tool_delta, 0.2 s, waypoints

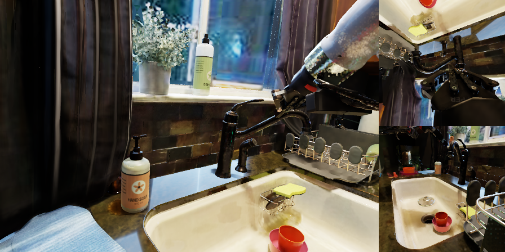R 259 60 575, -14 65 74, -98 0 -18, 1. Camera 318, 2 20 98, 100 -8 0

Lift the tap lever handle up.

R493506505495501498499
